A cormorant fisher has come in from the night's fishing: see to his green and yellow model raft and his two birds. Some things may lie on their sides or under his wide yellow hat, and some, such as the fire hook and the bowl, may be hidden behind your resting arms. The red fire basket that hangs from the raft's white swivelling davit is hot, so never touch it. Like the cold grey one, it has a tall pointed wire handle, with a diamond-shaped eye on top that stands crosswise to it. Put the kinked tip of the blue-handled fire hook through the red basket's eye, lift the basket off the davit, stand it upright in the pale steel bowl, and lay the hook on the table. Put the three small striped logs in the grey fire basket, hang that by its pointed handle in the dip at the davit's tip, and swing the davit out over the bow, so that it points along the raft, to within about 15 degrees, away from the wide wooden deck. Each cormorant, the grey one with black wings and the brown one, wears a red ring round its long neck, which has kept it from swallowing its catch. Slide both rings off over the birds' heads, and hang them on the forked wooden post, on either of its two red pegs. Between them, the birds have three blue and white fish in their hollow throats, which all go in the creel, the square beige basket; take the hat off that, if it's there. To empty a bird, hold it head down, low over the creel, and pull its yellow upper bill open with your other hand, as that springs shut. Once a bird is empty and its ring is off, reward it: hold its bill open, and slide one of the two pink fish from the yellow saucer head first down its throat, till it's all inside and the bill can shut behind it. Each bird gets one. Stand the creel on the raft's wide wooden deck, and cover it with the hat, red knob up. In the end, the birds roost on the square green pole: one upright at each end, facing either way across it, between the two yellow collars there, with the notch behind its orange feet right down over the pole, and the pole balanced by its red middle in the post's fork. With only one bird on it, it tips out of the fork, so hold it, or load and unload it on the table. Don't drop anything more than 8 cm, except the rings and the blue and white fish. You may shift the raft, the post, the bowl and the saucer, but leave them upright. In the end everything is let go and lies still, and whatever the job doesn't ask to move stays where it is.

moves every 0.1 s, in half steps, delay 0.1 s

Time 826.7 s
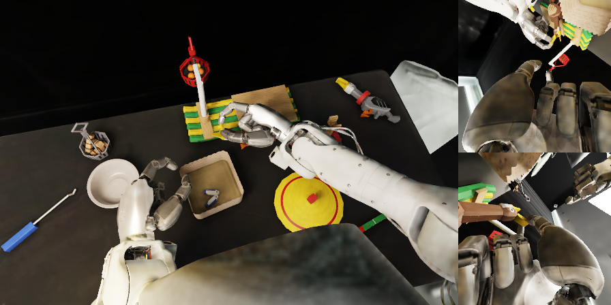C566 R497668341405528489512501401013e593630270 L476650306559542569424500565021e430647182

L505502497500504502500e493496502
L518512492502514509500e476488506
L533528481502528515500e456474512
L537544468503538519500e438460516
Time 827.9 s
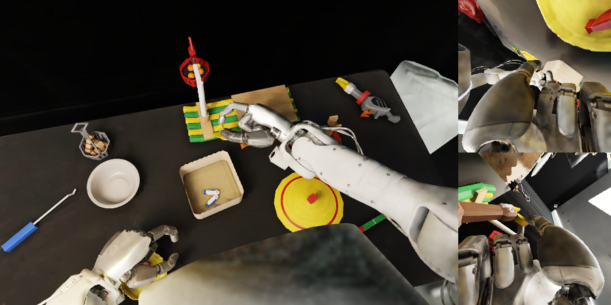C566 R497668341405528489512501401013e593630270 L467685272567573514490491599021e398612188

L391522426485512517500e480420489
L417512444489508512500e490442491
L450504467494504507500e495466495
L482500489e499486498
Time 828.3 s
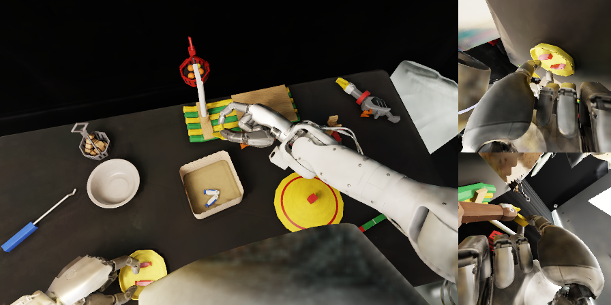C566 R497668341405528489512501401013e593630270 L448689258559581500500500600021e394597186

hold
hold
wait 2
L508512500e501512502
L523534499e504532509
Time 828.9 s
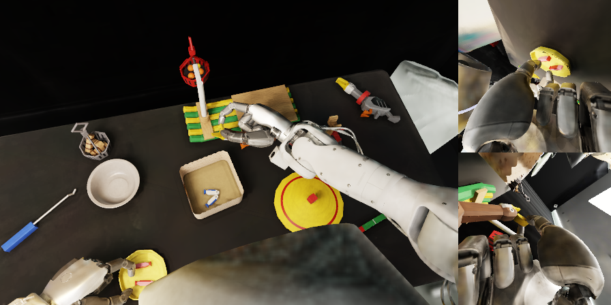C566 R497668341405528489512501401013e593630270 L447690257559581500500500600021e394596186

L527536498e506536510
L516516502e503518505
L504504501
hold
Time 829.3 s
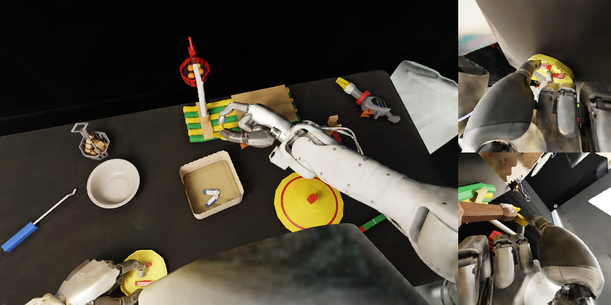C566 R497668341405528489512501401013e593630270 L451695257559581500500500600021e394601187

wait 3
L500504500
L500504500
L498504500
L500500500
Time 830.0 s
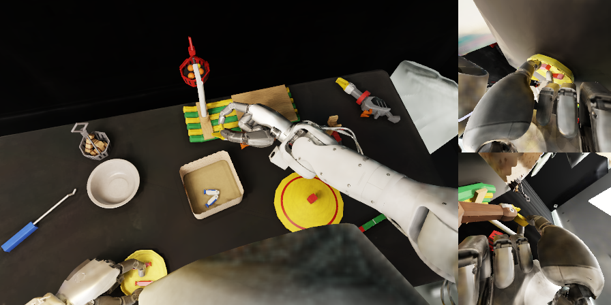C566 R497668341405528489512501401013e593630270 L451695257559581500500500600021e395601188

hold
L500498500
hold
L498500500500500500479
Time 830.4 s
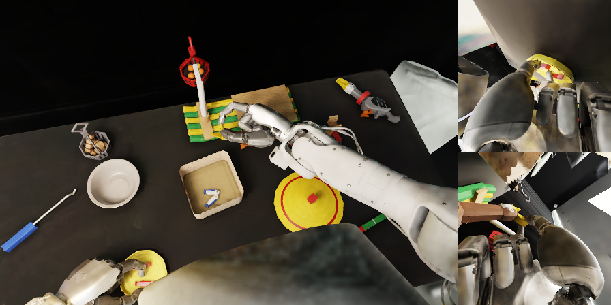C566 R497668341405528489512501401013e593630270 L451695257559581500500500600021e395601188

L498500500500500500479
hold
hold
hold
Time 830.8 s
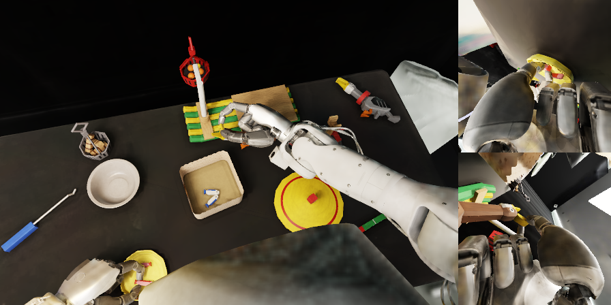C566 R497668341405528489512501401013e593630270 L450695257559581500500500600008e394600187

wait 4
L502478500
L500454500
L510444527
L521442555
L527440566
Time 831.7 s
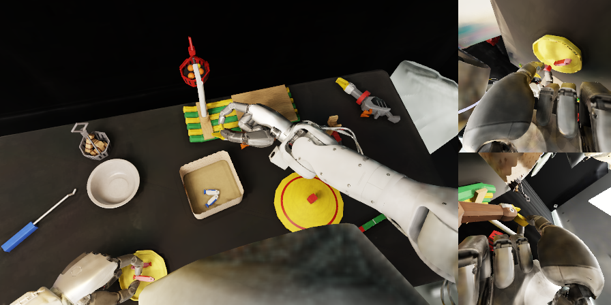C566 R497668341405528489512501401013e593630270 L452685261559581500500500600008e394596187

L527440566
L529440567
L529440567
L529438567
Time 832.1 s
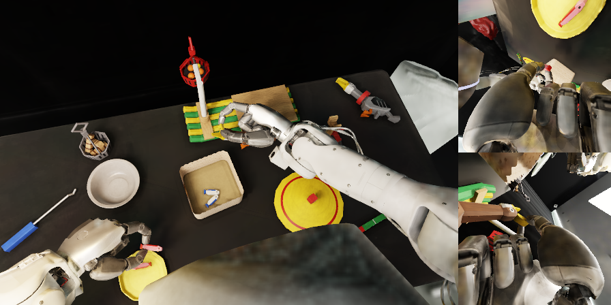C566 R497668341405528489512501401013e593630270 L458672276559581500500500600008e394599190

L529438567
L531438567
L531440567
L518466537
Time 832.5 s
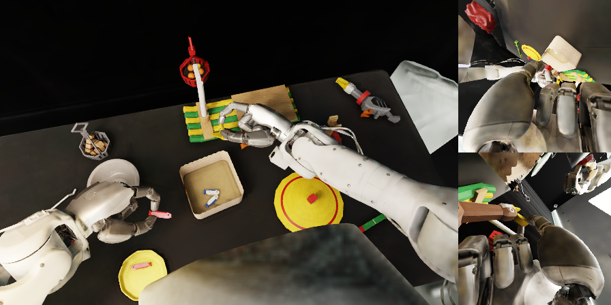C566 R497668341405528489512501401013e593630270 L464659290559581500500500600008e395604196

L504492509
L500500500
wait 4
L501502506e501506504
L502508523501498504496e506518516
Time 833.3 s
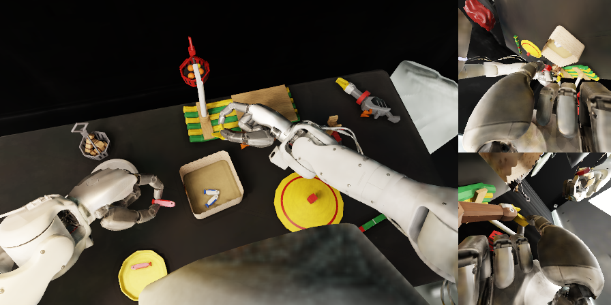C566 R497668341405528489512501401013e593630270 L466656293559581500500500600008e396607200

L505516545501496511496e515536532
L511520563501494515496e525550547
L518520577502490517496e537558561
L524520588501488521496e546562571
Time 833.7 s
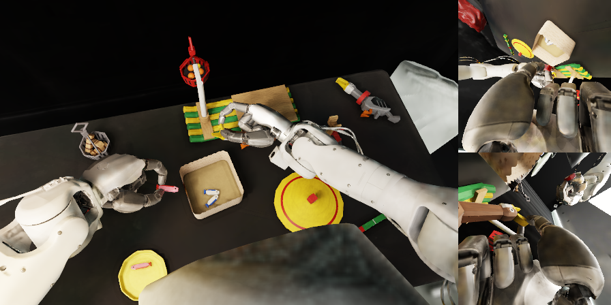C566 R497668341405528489512501401013e593630270 L467660304551586503496499600008e400615208

L528518594501488523496e559560578
L535510593501486523496e570556583
L541506586499484522496e579548581
L542500578497484522496e584538576
